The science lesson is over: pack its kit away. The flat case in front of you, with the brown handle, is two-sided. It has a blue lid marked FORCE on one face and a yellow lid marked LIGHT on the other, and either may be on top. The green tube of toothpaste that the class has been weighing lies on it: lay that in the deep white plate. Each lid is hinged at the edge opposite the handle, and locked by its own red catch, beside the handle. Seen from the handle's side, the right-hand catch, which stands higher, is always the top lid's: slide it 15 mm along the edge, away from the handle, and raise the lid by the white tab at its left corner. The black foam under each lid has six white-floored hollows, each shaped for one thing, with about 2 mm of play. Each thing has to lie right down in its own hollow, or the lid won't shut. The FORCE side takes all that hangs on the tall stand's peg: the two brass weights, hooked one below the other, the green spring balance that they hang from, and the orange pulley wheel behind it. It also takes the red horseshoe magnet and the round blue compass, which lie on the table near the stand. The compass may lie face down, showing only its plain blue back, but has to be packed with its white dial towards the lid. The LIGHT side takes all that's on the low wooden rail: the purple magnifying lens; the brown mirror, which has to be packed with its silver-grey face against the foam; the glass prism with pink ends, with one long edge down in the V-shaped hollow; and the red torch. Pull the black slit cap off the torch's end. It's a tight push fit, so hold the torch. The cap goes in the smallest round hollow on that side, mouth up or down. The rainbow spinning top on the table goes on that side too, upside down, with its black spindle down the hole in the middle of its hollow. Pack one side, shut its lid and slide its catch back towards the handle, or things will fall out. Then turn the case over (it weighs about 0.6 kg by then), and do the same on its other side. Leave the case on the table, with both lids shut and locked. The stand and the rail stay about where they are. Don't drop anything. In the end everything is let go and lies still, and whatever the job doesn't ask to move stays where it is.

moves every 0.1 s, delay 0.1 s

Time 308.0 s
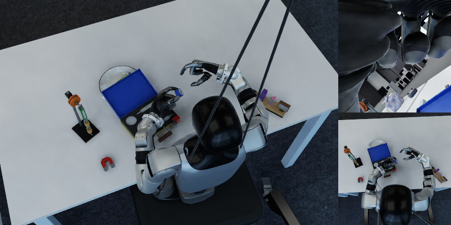C559 R515769452431507428434454559045e574774419 L506770438576437519499528596029e480791366

L505497512503498497490
L505495510503499497490
L505495509503499497490
L505495509503499497490
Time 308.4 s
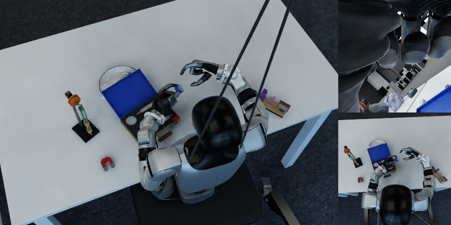C559 R515769452431507428434454559045e574774419 L506771442572434521497527596029e482792369

L506495509503499497490
L506494507503500498490
L505493503
L505493501
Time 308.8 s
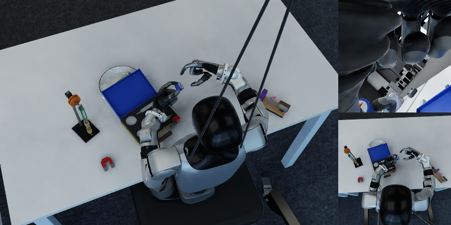C559 R515769452431507428434454559045e574774419 L506771445569431522496527596029e484792371

L505492500
L505492501
L505493501
L504494500
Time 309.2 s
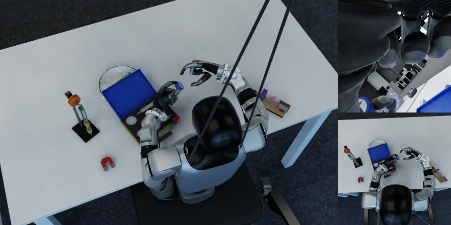C559 R515769452431507428434454559045e574774419 L506771445569431521497526597029e484792371

L503496500
L502497500
hold
hold
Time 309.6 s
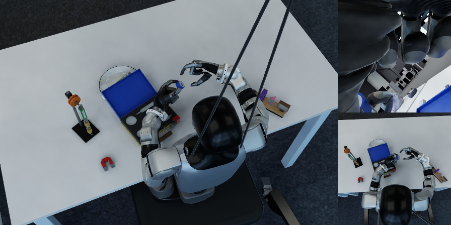C559 R515769452431507428434454559045e574774418 L507769445569431520497524597029e484792372

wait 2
R495499495501500499500
R492498492
R491498491502499499500
R492499492
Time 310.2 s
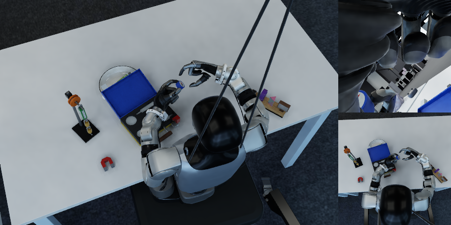C559 R514768451431507428434454559045e575775418 L507769445569431520497524597029e484792372

R493501493
R493501492
R495500494
R495500494
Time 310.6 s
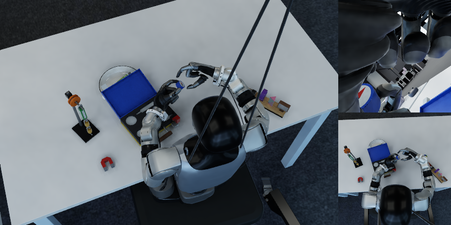C559 R512768449431508428434453558045e575776417 L507769445569431520497524597029e484792372

R495501494
R494502493
R495501494
R497500496
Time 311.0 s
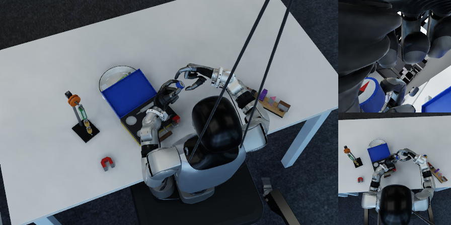C559 R510768447431508428434453558045e575776417 L507769445569431520497524597029e484792372

R499500498
R499501499501500500460
R499501499500500500460
R499501499500500500475
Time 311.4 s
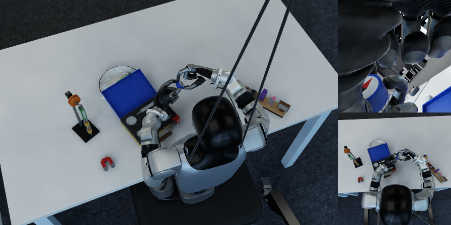C559 R510768447431508428434453558028e575776416 L507769445569431520496524597029e484792372

R500501499500500500475
R500500499500499499475
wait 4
L500500500500500500520
L500500500500500500520
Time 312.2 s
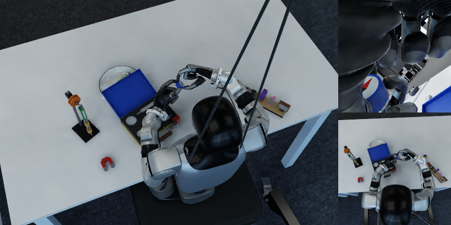C559 R510768447431509428433453558028e575776416 L507769445570431520496524597029e484792372

L500500499500500500517
R500498502
R500498502
R500498501 L499502501
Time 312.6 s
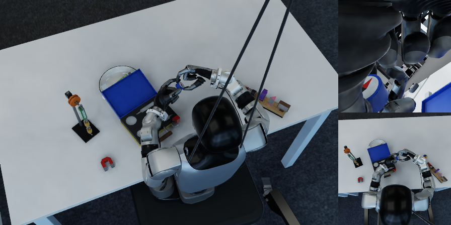C559 R509769446432510427432454557028e575776417 L507769445570431519497524597042e484792372

hold
hold
hold
hold
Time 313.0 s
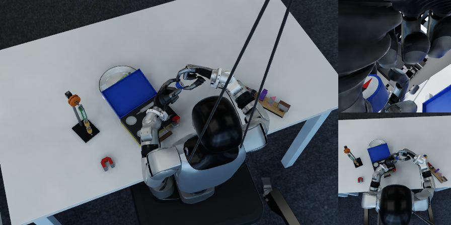C559 R509768446432509428433454558028e575776417 L507769445570431520497524597042e484792372

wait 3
L494506498
L488512496
L483516494500500501500
L479515493500499502500
L473514487500499509500
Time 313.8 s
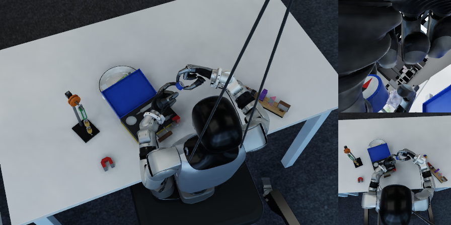C559 R509768446432509428433454558028e575776417 L504774443570432520497525597042e482792369

L469514481499499515500
L477507486500499512500
R490509493503499495490 L479503485501500512500
R480517485506498489490 L477505483500500514500
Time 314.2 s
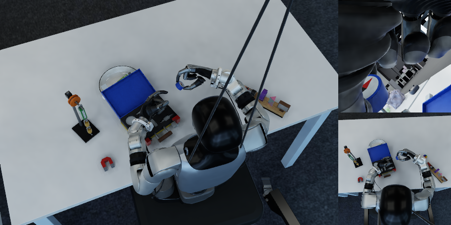C559 R509768446432509428433454558028e575776417 L495779438579442521494526596042e476790364

R478519483506497487490 L476506483500499514500
R477520482507497485490 L475505483500499514520
R475521481508497484490 L472506482500499516520
R477520483507497485490 L474505484500499515511
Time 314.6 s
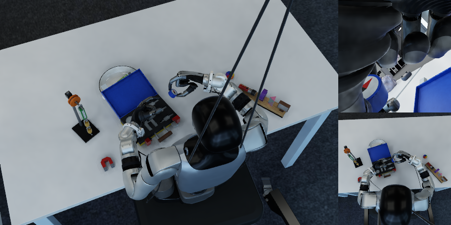C559 R502774440436523427425460553028e573777417 L488782432588457521490527596055e471788359

R477521483507497485490 L474505483501499515500
R475522482508497484490 L471506481500498517500
R478520484507497486490 L472506483500498516500
R478521483508498485490 L472505484500498516500
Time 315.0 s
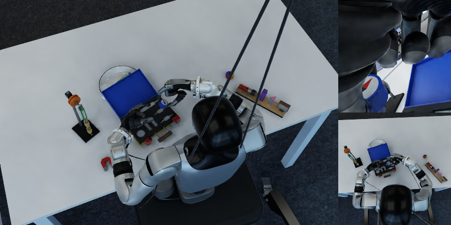C559 R493780434445538426417470547028e569777419 L480785425594474521485526596060e466784353

R476523482508498483490 L470507482500498517500
R479520484508498485490 L472507483500498515500
R479522486508498485490 L471506483500498516500
R478524484508497484490 L469507481500498518500
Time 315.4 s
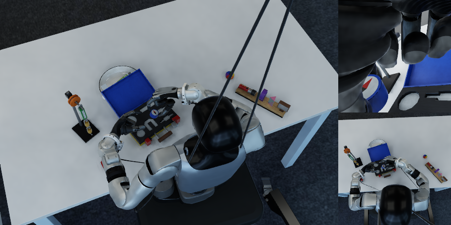C559 R485786428455552428411481542028e561776420 L472789419597491521481524595060e464780349

R479521485507498485490 L471506483500498517500
R480524488508499485490 L470506482500498517500
R478526487508499484490 L466507479499498519500
R482521490507498487490 L470506483499498516500
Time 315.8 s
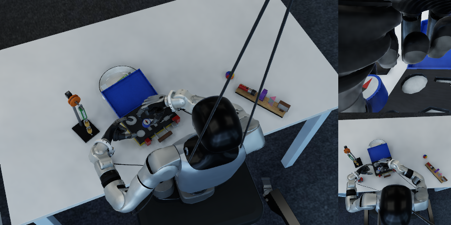C559 R477793421467563430407492537028e552774421 L464792413597509521477521595060e462777346

R490522499505500491490 L470506482500498517500
R494524505504501494490 L467507479500498519500
R494518503504500496490 L471505482499498516500
R496516503503499498490 L470505482499498517500
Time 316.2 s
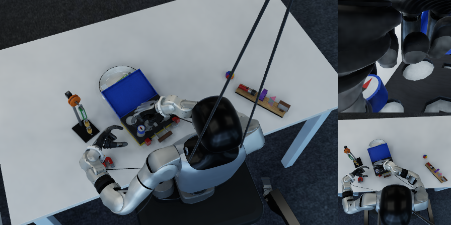C559 R473800419474569432407500536028e546773419 L456796407594528521474518595060e461775343

R498516504503499499490 L467507479499498519500
R498513503 L471506481499498517500
R499508501 L470506480499498517500
R500503501 L467506478499498519500
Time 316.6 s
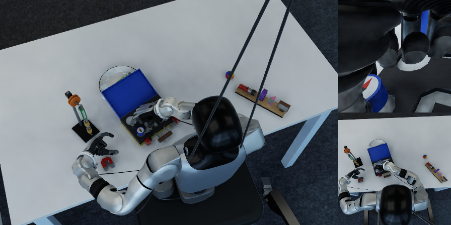C559 R472804420475570433407501535028e544774419 L448799401587544520471514595060e460773342

L470504481500497516500
L470505480499498517500
L470505480500498517500
L471504482499498516500
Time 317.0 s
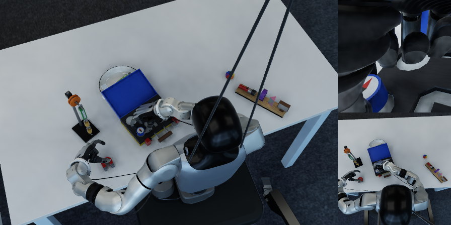C559 R472805420476570433406501535028e544774418 L440803395578560520469510594060e459771343

L477506484500499513500
L480506486500499512500
L483507486500500510500
L488502490500499507500
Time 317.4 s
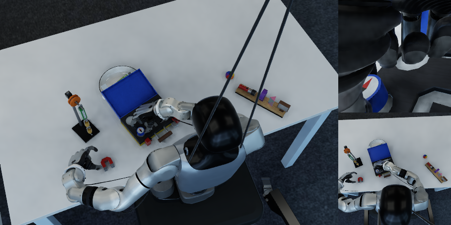C559 R472805420476571434406501535028e544774418 L433806390568571519468506595060e457771345

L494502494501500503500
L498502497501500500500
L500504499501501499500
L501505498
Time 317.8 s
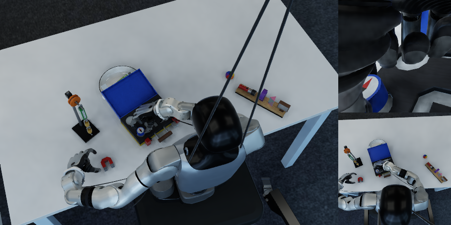C559 R472805420476571434406501535028e544774418 L433808389567572518470504595060e456770347

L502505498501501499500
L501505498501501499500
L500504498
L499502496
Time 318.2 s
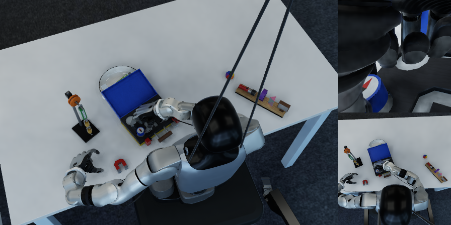C559 R472805420476571434406501535028e544774418 L435811389569571517473503596060e455771350

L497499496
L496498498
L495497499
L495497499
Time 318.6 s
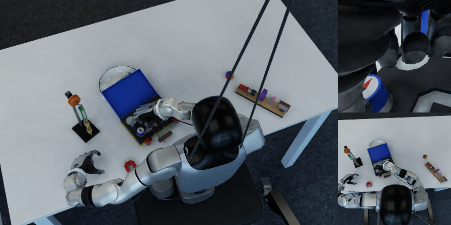C559 R472805420476571434406501535028e544774418 L435812389569571516474504597060e455771350

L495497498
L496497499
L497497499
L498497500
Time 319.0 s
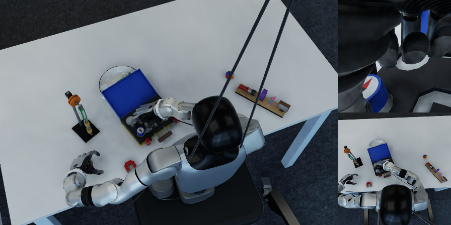C559 R472805420476571434406501535028e544774418 L435811388569571516473504596060e455771350

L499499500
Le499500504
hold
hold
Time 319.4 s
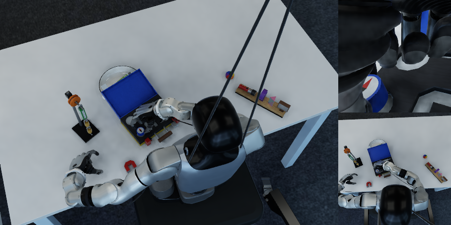C559 R472805420476571434406501535028e544774418 L434811388568571517472503596060e455771350

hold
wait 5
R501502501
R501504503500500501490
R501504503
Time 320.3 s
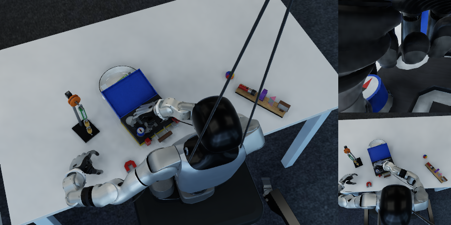C559 R472805420476571434406501535028e544774418 L434811388568571517472504596060e455771350

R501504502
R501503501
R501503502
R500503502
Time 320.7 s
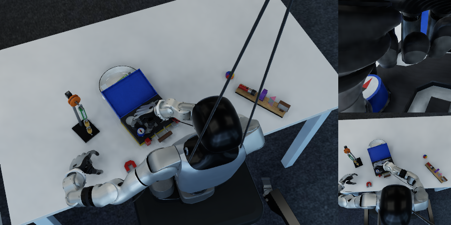C559 R473806420476571434406500535028e544775418 L434811388568571517472504596060e455771350

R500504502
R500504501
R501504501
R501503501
